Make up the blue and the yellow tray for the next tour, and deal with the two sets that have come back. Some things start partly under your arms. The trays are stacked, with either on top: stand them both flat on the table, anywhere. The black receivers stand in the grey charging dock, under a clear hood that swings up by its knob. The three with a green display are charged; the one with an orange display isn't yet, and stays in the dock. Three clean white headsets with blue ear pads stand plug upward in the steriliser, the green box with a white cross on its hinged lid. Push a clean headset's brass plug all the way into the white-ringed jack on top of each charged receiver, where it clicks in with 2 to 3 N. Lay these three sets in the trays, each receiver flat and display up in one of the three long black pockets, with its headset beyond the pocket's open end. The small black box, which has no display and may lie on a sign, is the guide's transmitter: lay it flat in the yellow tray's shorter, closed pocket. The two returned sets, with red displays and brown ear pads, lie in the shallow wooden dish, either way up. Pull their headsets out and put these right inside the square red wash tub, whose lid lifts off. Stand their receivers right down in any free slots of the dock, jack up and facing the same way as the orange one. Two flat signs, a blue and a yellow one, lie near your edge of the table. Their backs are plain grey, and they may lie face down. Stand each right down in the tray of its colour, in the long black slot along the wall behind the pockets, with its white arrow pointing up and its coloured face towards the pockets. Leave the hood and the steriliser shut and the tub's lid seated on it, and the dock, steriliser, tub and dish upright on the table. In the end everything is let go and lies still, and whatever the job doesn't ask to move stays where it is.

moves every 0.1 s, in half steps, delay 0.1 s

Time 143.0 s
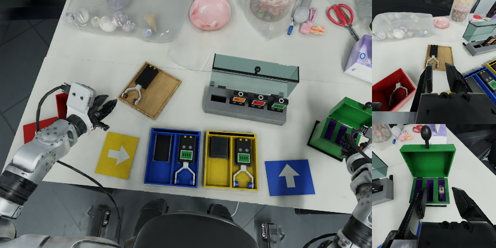C570 R610651290540558572586504449048e575633222 L456642317543547577588498452024e422607238

R510494496 L518486501515504495500
R506496497 L516486501514504498500
R504496499 L518488501514504498500
L518490499514506498500
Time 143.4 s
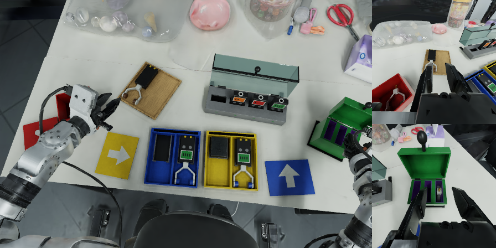C570 R612651289541557571586504448048e576633222 L459640317546540580587499450024e422610237

L516490499510504498500
L510490500506504501500
L506494499
L502496500
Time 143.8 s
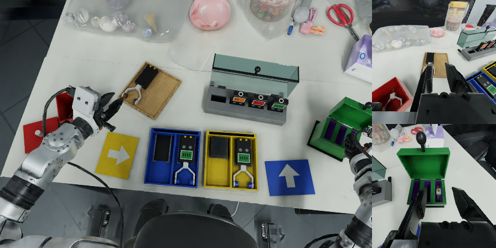C570 R612651289541557571585503448048e576633222 L461639317548536580586500449024e422611237

L502496500
L502496500
L502496500
hold
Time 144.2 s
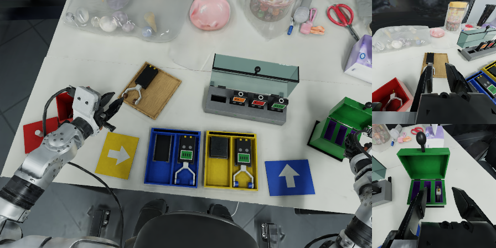C570 R612650289541557571585503448048e576633222 L461639317548535580586501449024e422611237

hold
hold
hold
hold
R500500500500500498470
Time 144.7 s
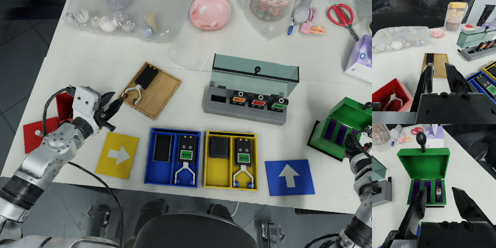C570 R612650289541557571585503448048e576633222 L461639317548535580586501448024e422611237

R500502500500500498470
R500502500500500500482
hold
hold
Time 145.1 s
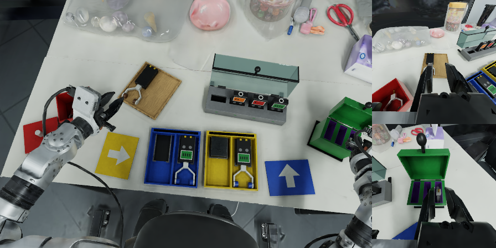C570 R612650290541556571586503448018e576633222 L461639317548535580586501448024e422611237

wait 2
R500512502
R503522506
R505524507
R503518506
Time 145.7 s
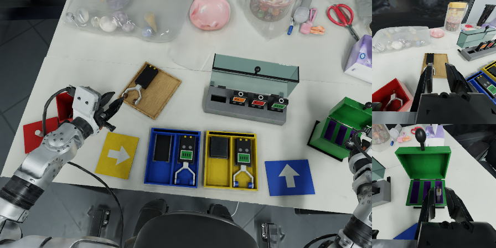C570 R612652290541557571585503448018e576633222 L461639317548535580586501448024e422611237

R503514504
R503514506502500500500
R503516506
R503518506
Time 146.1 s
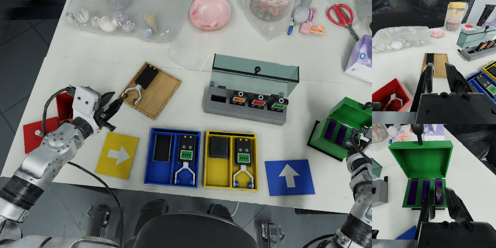C570 R613655291541556572585504448018e575633222 L461639317548535580586501448024e422611237

R503516506
R501512504
R500506502
hold
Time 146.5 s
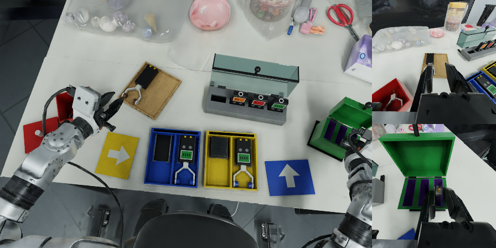C570 R614657291541556571585503448018e575634222 L461639317548535580586501448024e422611237

hold
hold
R498500502500502500482 L529502493507508495540
R498500502500502500482 L561504488513518490540
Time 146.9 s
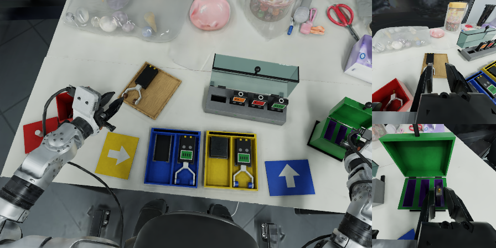C570 R613657291541556572585504448012e575634222 L462639317548535580585501448031e423612237

R498500502500500500494 L567504487514520490530
L572508482513524492511
L578508479514526490500
L572506482513524490500
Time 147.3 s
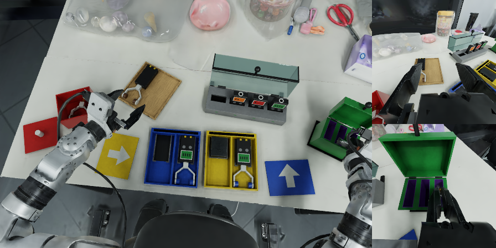C570 R613657292542556571585504448004e575634222 L473639315559525577579501439067e424618238

R500472500 L574508482514524490500
R500444500 L580508479514526490500
R500438500 L570508482513522492500
R500434500 L572510480513524492500
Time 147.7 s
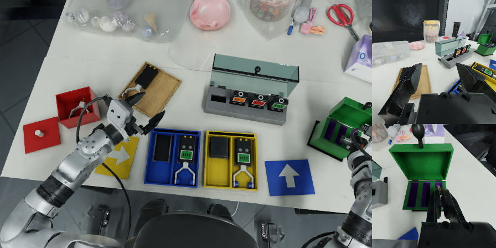C570 R613652292541557571585503448004e576632223 L486640312571514569570502428068e428626240

R500432498 L578510479514526490500
R500438498 L572508482514524490500
R480454501503494508496 L572508480515524491500
R459466507505486515496 L580508479515526491500
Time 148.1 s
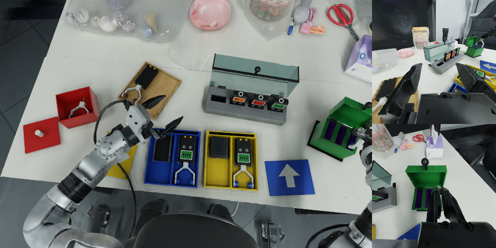C570 R613641292541556572586503449004e578628226 L497641310580504560560505420068e433633243

R457474507505486517496 L574506480513524492500
R447484509503482520496 L575508478513524492500
R437492512504478524496e504494497 L581508475514526490500
R437498512506478523496e505494493 L575506476514524490500
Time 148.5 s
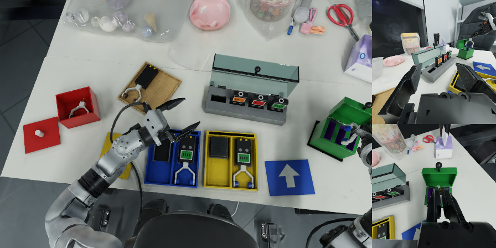C570 R605637293529558576589513456004e578627229 L510641307587494549550508414068e441638247

R431498513506476525496 L575506476515526491500
R428498516507476527496 L581506475517528491500
R436496515506478523496 L577504475515526491500
R431496513504478526496e500498500 L547506480509516494500
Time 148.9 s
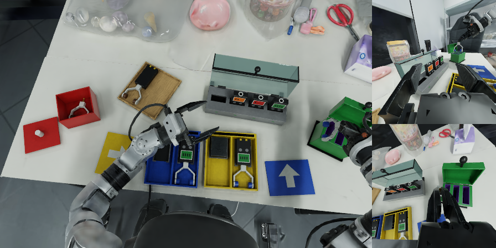C570 R594636296510559581591527470004e578627229 L522642305592485536538514409068e450642251

R423496515505474528496e502498498 L524502484504510497500
R433496513504478526496 L516496487502508498500
R434496515506478525496 L516492487502508498500
R424496517507474529496 L516492489502506498500
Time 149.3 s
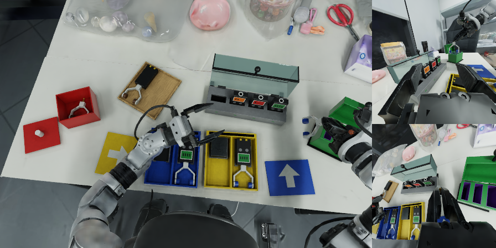C570 R583636298492557582590539482004e578626229 L525644304593484533536516408068e453643252

R435496513506478523496e503496495 L516490489502506498500
R433496513504476526496e507494493 L511492492
R425492514507474529496 L507494495
R434494515507478527496 L503498495
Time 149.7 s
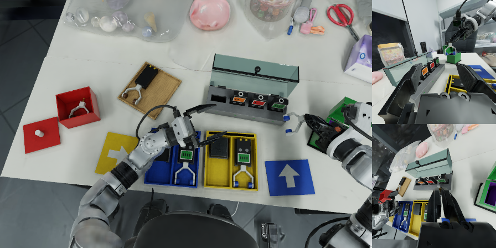C570 R572636300473552581586552495004e578627230 L526643303594483531533516407068e454643252

R433492513507478527496 L504498497
R428490516507476529496
R437490512506480525496e497500509
R439492512504480524496e497498509
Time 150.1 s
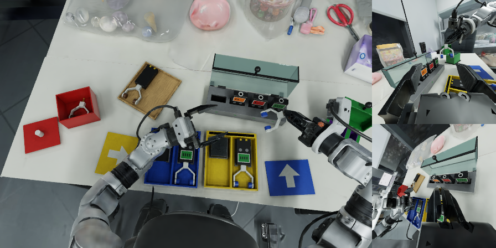C570 R560635302455544577576564508004e576628233 L527643302594483530533516407068e454643252

R439490512506478523496
R437492512506478525496
R463496508503488516496
R471494507502490514496
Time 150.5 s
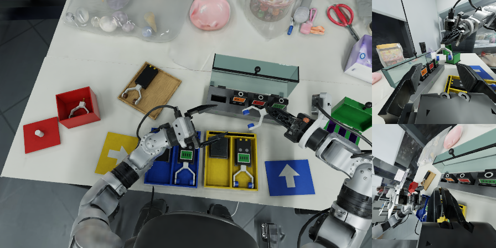C570 R550634303441536572567572518004e575629234 L527643302594483530533516407068e454643252

R471492507504490513496
R469492509504490513496
R475492508502492512496
R479492508502494510496
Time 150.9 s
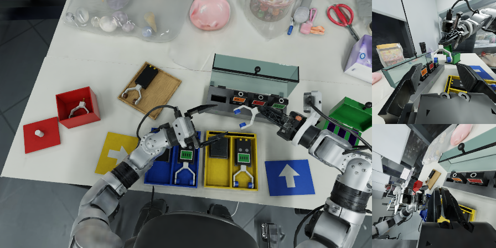C570 R546634304435532569561576523004e574629236 L527642302594483530533516407068e454643252

R481494505502494510496
R481494505504494510496
R481492505504494510496
R483492505504494510496
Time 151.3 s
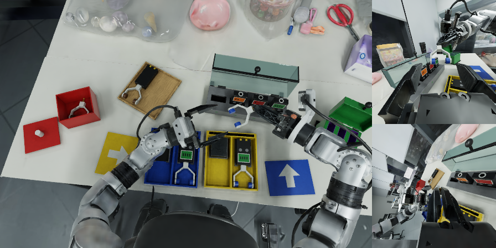C570 R543634305431529566557578525004e573630238 L527642302594483530533516407068e454643252

R488490504503496508496
R494492503
R496492503
R496492503
